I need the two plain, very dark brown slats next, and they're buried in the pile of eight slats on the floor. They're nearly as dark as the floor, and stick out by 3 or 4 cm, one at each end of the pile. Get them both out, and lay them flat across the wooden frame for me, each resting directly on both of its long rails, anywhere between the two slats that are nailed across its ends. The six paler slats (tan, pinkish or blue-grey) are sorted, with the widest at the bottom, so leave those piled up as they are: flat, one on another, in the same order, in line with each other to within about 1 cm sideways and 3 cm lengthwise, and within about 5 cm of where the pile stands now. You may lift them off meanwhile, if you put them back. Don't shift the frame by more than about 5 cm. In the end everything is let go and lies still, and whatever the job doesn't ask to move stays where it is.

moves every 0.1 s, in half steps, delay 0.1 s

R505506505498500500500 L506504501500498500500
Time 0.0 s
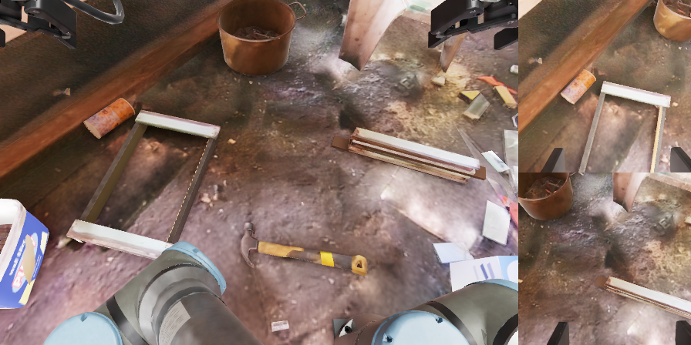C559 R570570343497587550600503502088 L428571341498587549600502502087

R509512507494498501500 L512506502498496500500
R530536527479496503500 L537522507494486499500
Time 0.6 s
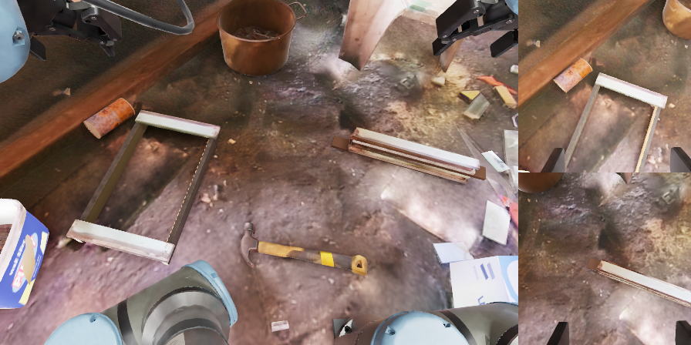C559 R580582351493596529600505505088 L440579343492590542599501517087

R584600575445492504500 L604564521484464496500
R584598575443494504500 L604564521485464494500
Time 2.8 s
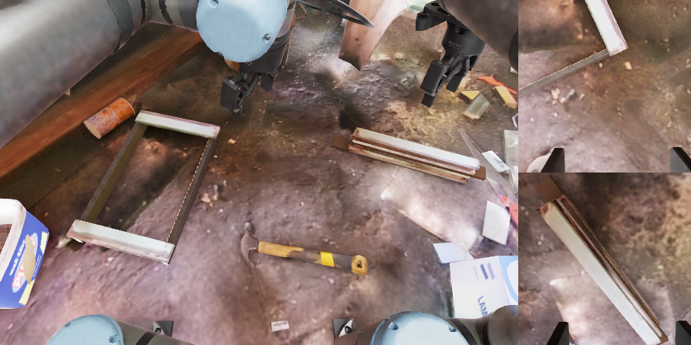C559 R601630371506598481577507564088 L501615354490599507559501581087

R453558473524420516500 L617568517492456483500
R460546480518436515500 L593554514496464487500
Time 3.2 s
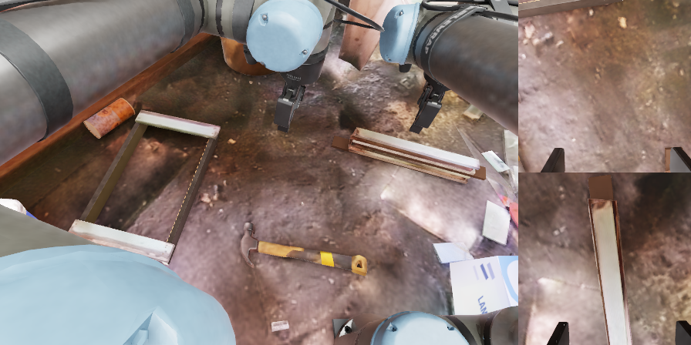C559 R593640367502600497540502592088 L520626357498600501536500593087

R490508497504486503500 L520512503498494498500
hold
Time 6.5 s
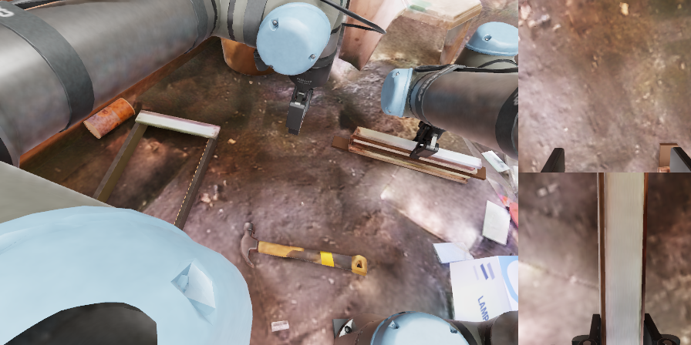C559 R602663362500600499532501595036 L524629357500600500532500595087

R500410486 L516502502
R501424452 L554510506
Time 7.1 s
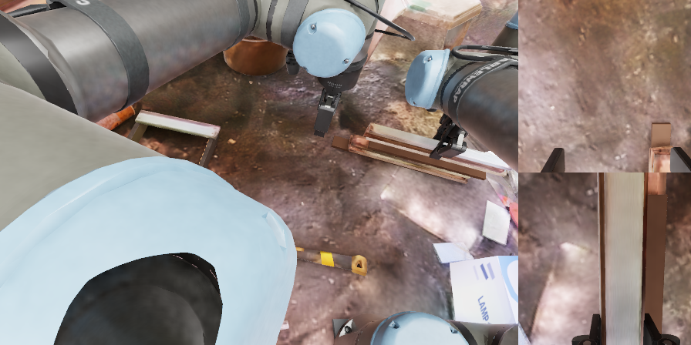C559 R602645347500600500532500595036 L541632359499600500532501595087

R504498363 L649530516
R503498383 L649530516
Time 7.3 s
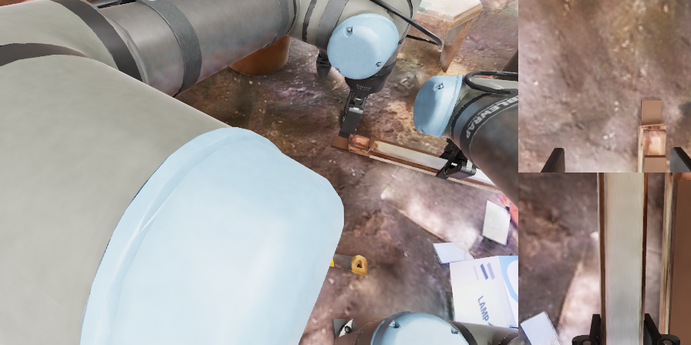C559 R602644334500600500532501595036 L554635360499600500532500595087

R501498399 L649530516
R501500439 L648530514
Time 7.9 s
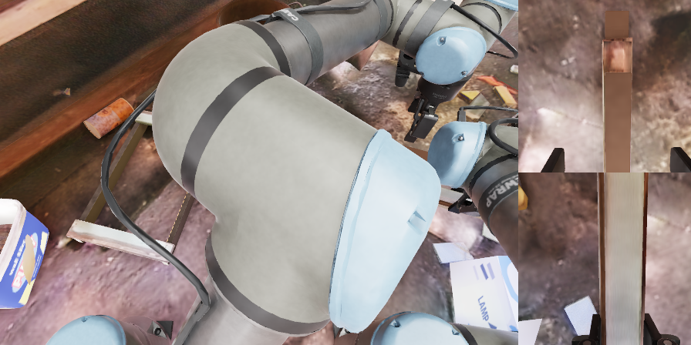C559 R603644318500600500532500595036 L592643364499600500532500595087

L522504501
hold
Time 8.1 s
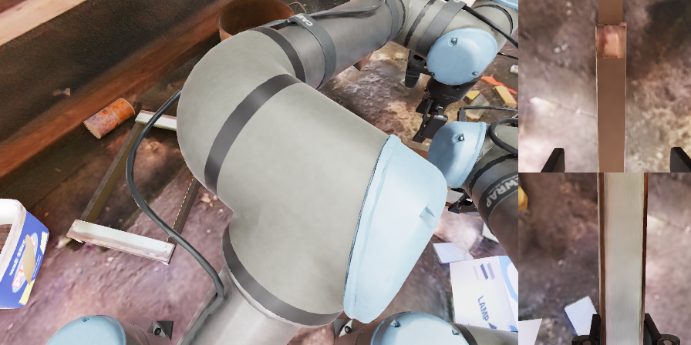C559 R603644318500600500532500595036 L596644365499600500532500595087

hold
hold
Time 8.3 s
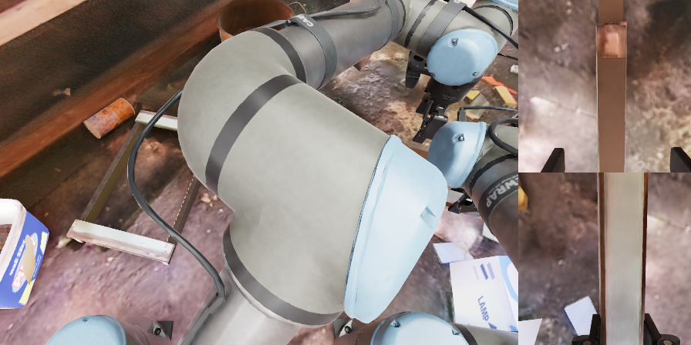C559 R603644318500600500532500595036 L596644365499600500532500595087

hold
L502504498
L503510496
L503536496500500500475
L500558498500500500475
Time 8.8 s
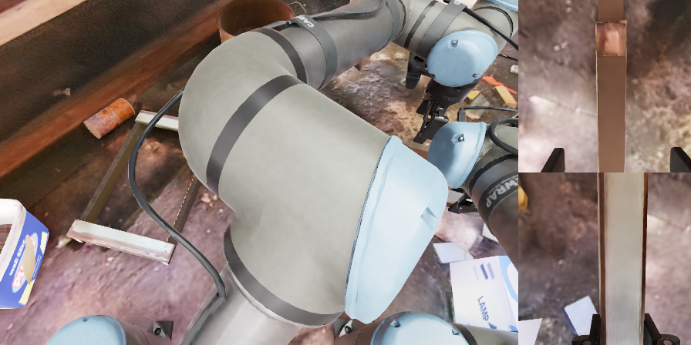C559 R603644318500600500532500595036 L596644364500600500532500595087

L500582498500500500476
L500588500500500500492
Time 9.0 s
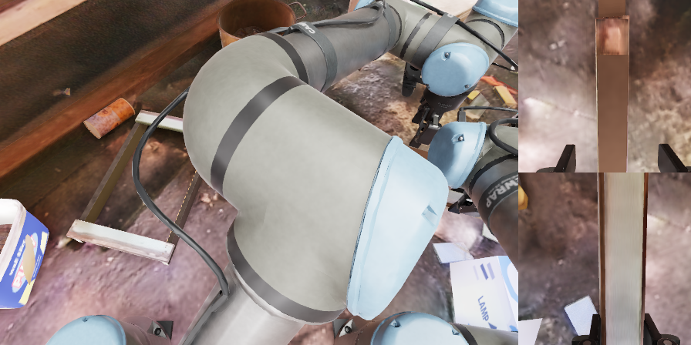C559 R603644318500600500532500595036 L596651364500600500532500595067

L498578500
L498560500
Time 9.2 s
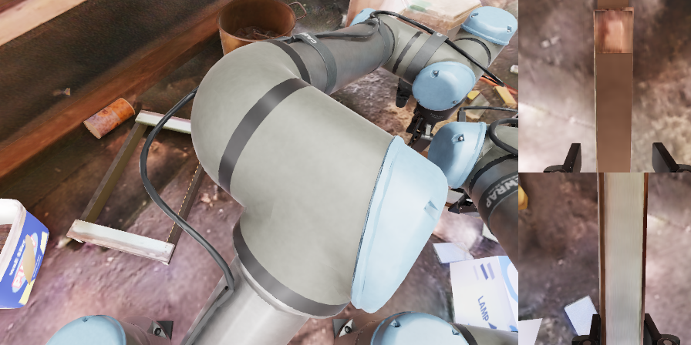C559 R603644318500600500532500595036 L597659364500600500532500595063

L498536500
L500524500
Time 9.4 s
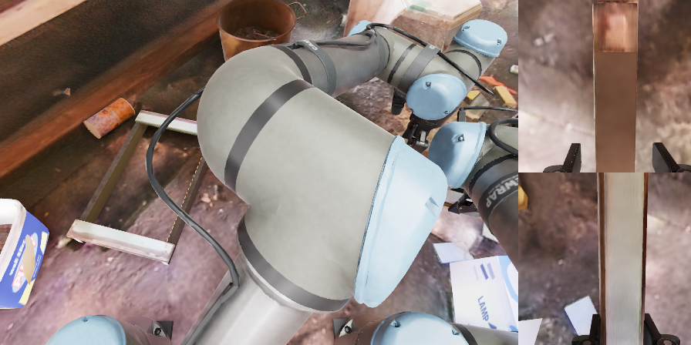C559 R603644318500600500532500595036 L596664364500600500532500595063

L500512500
L498510500
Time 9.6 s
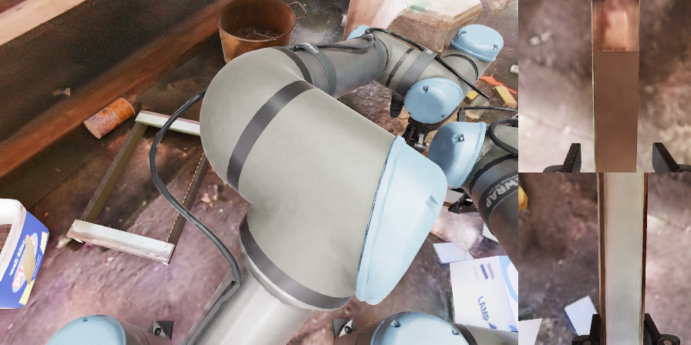C559 R603644318500600500532500595036 L597665364500600500532500595063

L498504500500500500460
L498502500500500500460
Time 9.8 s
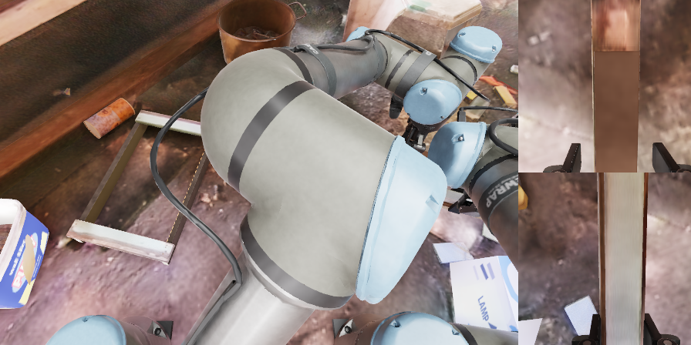C559 R603644318500600500532500595036 L596666364500600500532500595063

L500500500500500500461
L500500500500500500477
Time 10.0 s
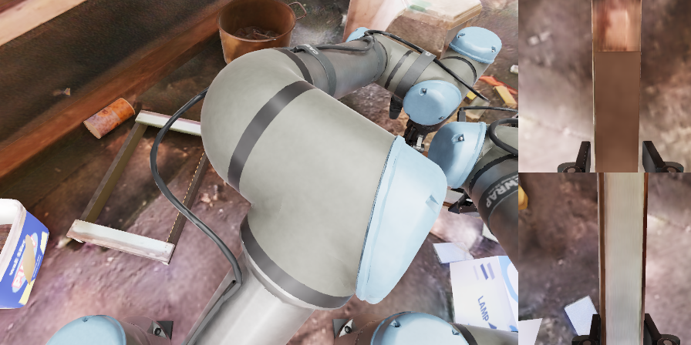C559 R603644318500600500532500595036 L596666364500600500532500595041

L500500500500500500488
L500500500500500500488
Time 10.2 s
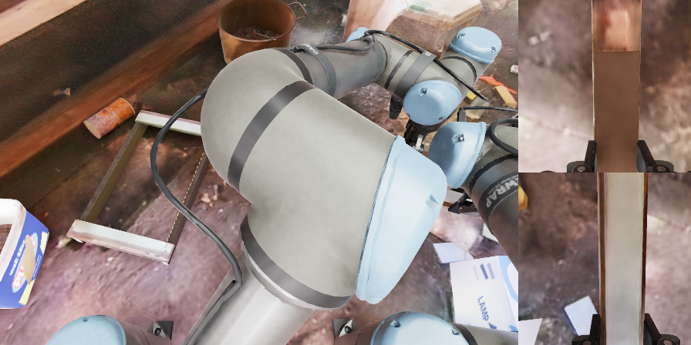C559 R603644318500600500532500595036 L596666364500600500532500595036

L500494500500500500488
L500486500
L500464500
L500440502
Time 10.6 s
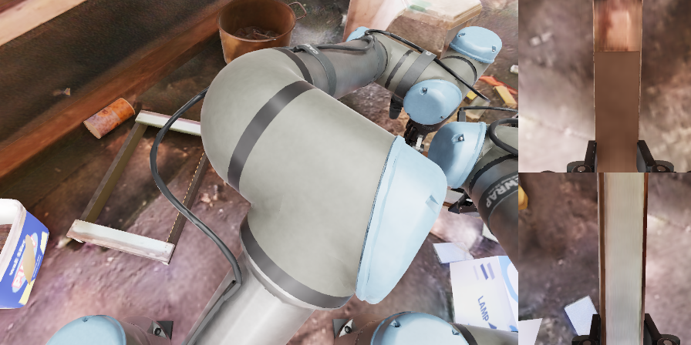C559 R603644318500600500532500595036 L596665364499600500532501595036

L484440500
L466452497
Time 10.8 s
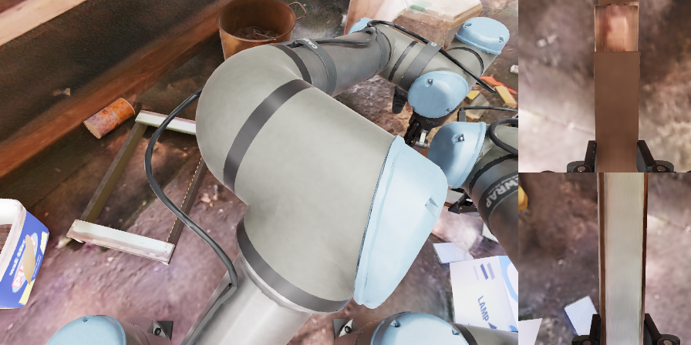C559 R603644318500600500532500595036 L596662364499600500532501595036

L421474488
L389486484
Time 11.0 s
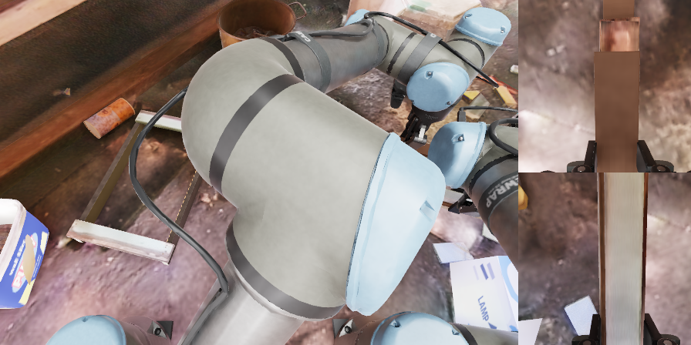C559 R603644318500600500532500595036 L594657364499600500532501595036

L360494479500498500490
L355494481
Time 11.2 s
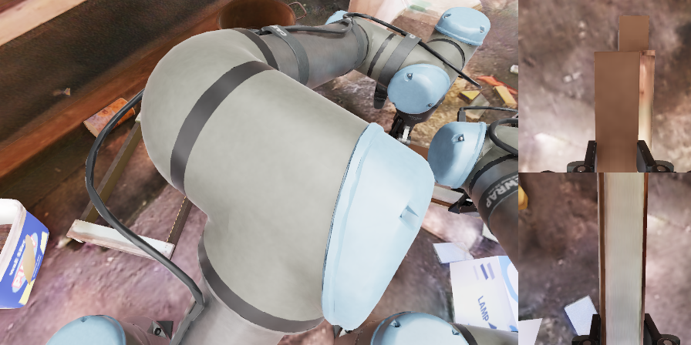C559 R603644318500600500532500595036 L581656361499600499532501595036

L350496478
L350496478502498498490
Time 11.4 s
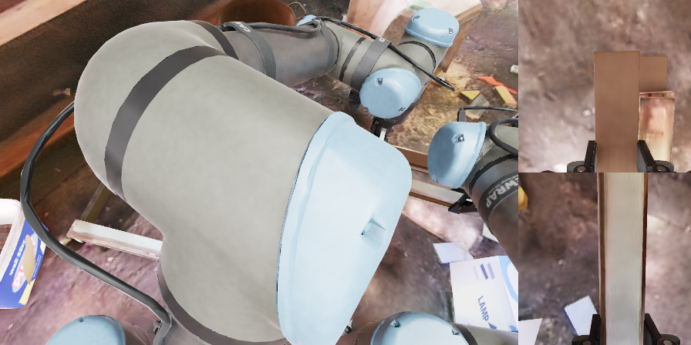C559 R603644318500600500532500595036 L568656359499600499531501595036

L350496478
L349494480500496500490
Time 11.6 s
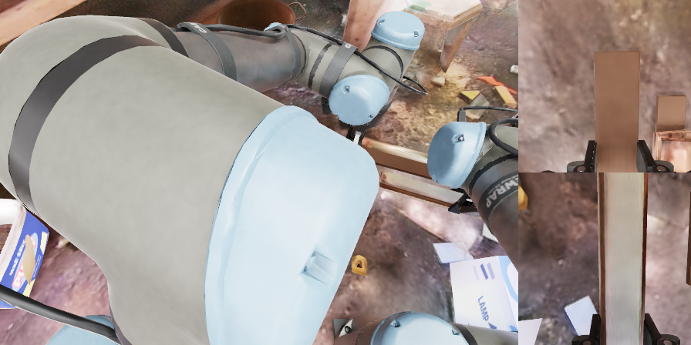C559 R603644318500600500532500595036 L557656358499600499531501595036

L349494480
L349496480
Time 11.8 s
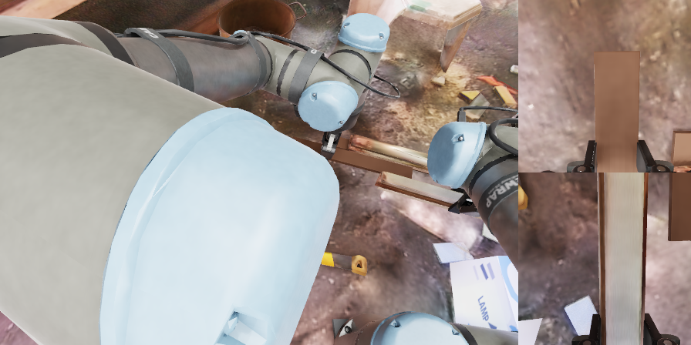C559 R603644318500600500532500595036 L543656356500600500530500595036

L350498478
L350498478502498498490
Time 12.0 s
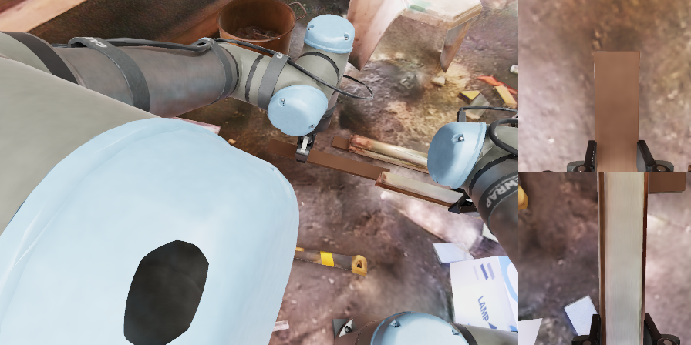C559 R603644318500600500532500595036 L526656353499600499529501596036

L348496478
L349496480
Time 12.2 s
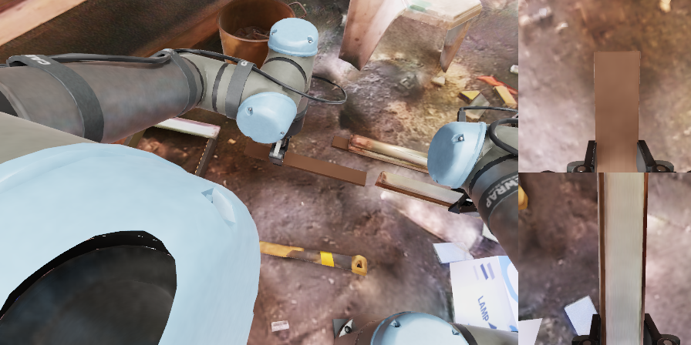C559 R603644318500600500532500595036 L512656351500600499529501596035

L349496480500498500490
L350498478
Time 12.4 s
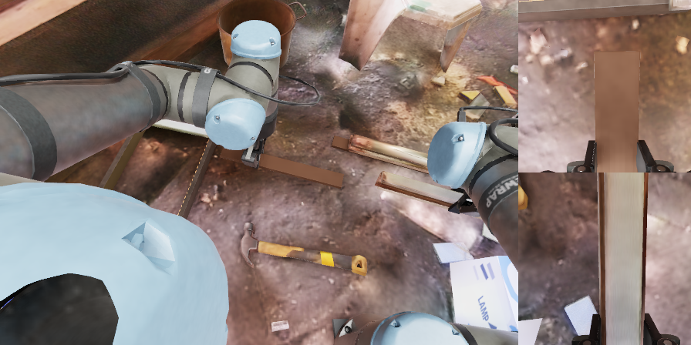C559 R603644318500600500532500595036 L498655349500600500528500596035

L348498478
R500502502 L348498476500498500490
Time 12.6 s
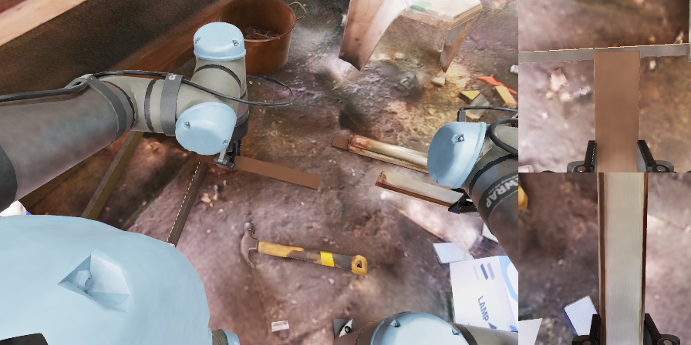C559 R603644318500600500532500595036 L485655347500600500528500596035

R499512522 L348498478
R498520542 L350498476500496500490
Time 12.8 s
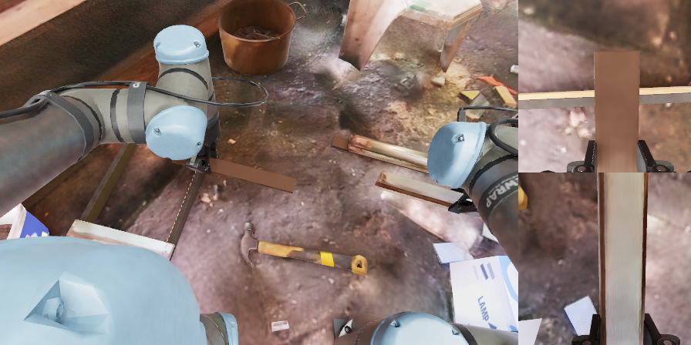C559 R603644318500600500532500595036 L471655345500600500527500596035

R497536576 L348498478
R498544599 L350498476
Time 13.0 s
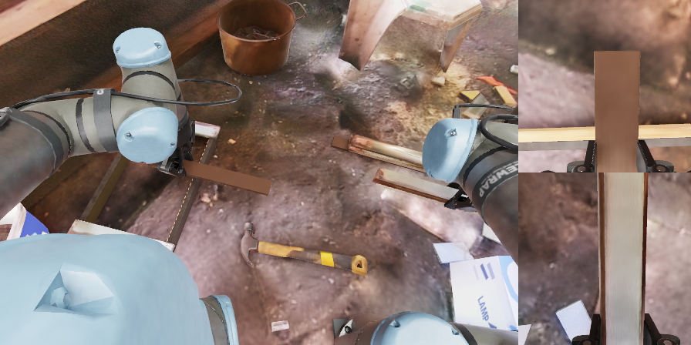C559 R603647323500600500532500595036 L457655343500600499526500596035

R497554615 L352500478
R497552615 L354500477500498502490
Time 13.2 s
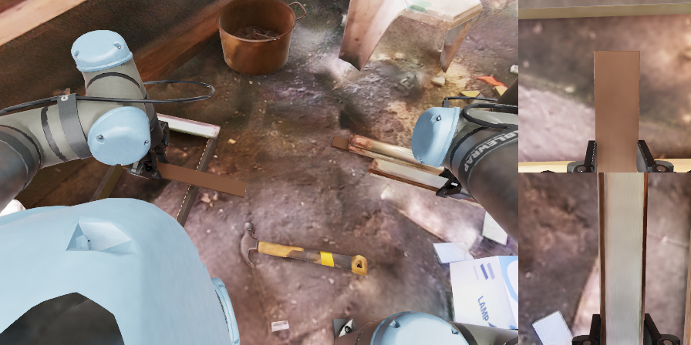C559 R603651332500600500532500595036 L443655341500600500526500597035

R498544595 L380500480
R497534574 L405498484
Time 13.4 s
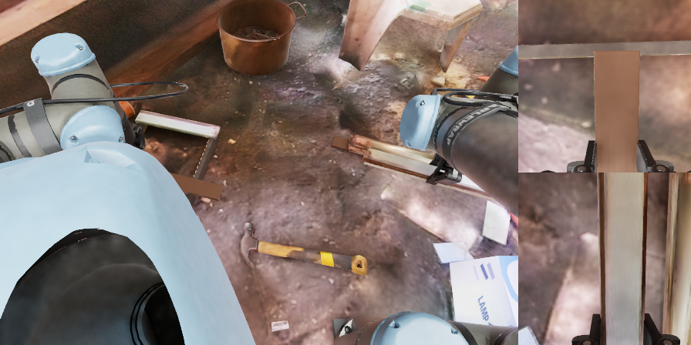C559 R602656342500600500532500595036 L430655339500600499525501597035

R498518540 L451498493
R497508520 L476498498
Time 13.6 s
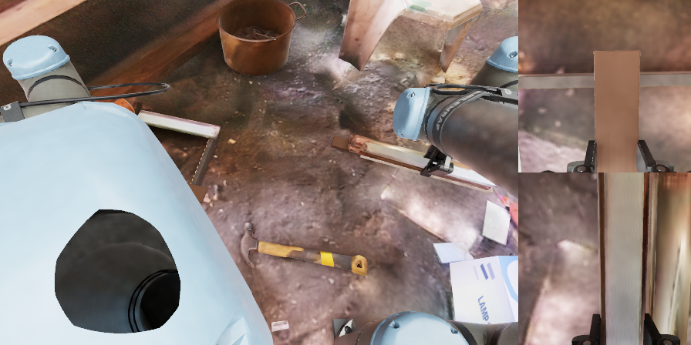C559 R603658347500600500532500595036 L424655338500600499525501597035

R499502504
hold
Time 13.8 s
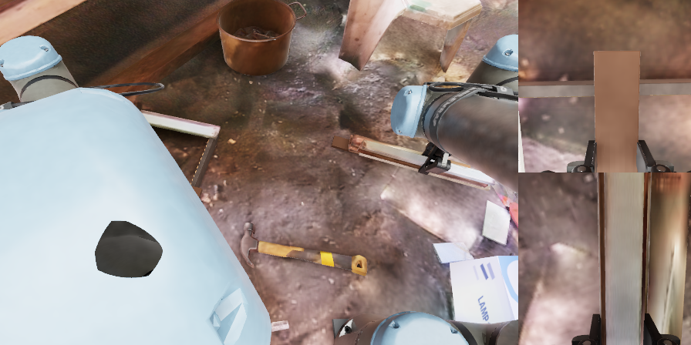C559 R602659349500600500532500595036 L421655337500600499525501597035

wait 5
R499500508 L500508500
R498500514 L500516500
R498500538 L500536498
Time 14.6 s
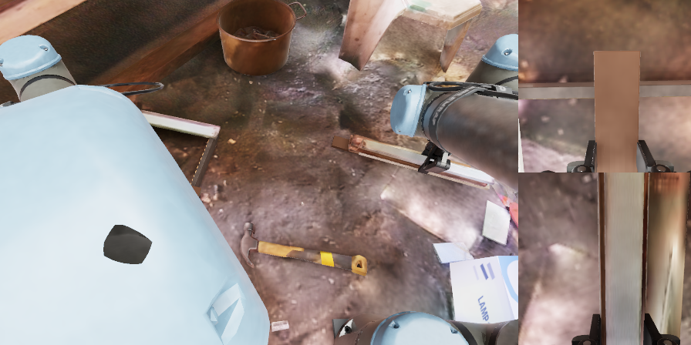C559 R602659350500600500532500595036 L421656338499600500525501597035

R498502558 L500548498
R499518564 L502546498
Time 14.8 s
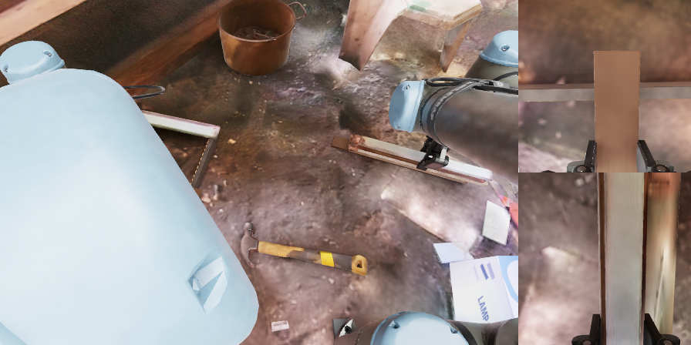C559 R602659354500600500532500595036 L421659338499600500525500597035

R498534554 L502532498
R499538532 L502518498
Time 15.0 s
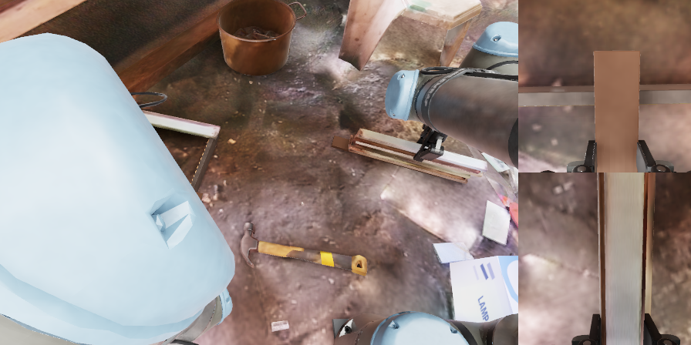C559 R602661359500600500532500595036 L421663338499600500525500597035

R500530516 L502512498
R500518502 L502506498500500498527
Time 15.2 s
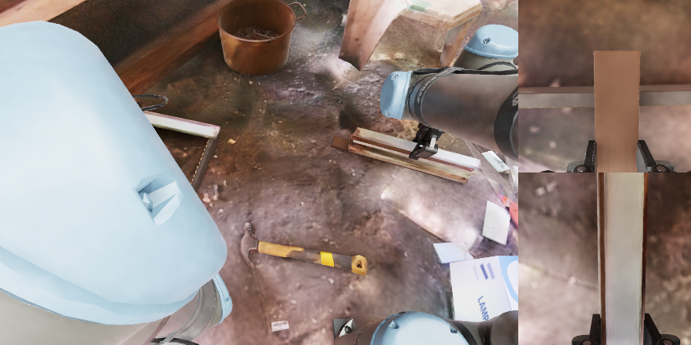C559 R602664363500600500532500595036 L421664338499600500525500597035

R500514498 L502504498500500498527
R500506498500500500527 L502502498500500498527
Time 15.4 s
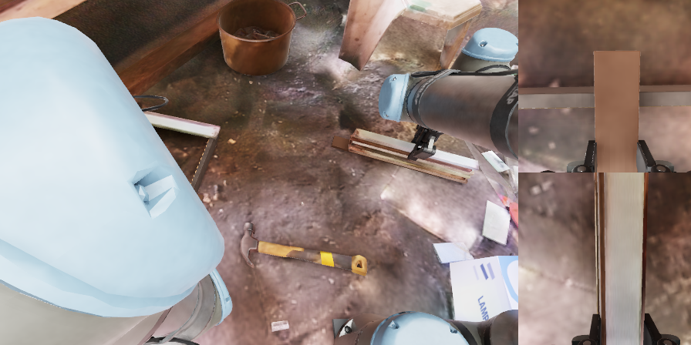C559 R602666363500600500532500595036 L421664338500600500525500597040

R500504498500500500527 L502502498500500500518
R500502498500500500527 L502502498500500500505
